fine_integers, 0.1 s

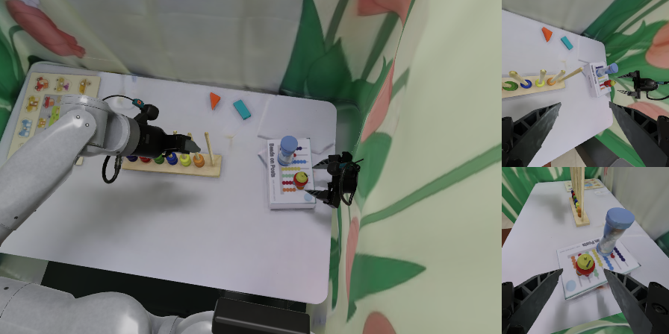R 403 -89 128, 11 70 -71, 99 -17 -1, 64. L 371 218 266, 22 -53 -82, -5 -84 54, 76. Camera 92 16 1092, 31 6 -95, 17 -98 0
40339,-8891,12821,-19249,-16167,-7846,6378,37121,21779,26632,25550,139,3094,7605

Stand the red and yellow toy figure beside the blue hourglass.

40348,-9729,13695,-19275,-16170,-7858,6454,37119,21778,26628,25560,160,3105,7644
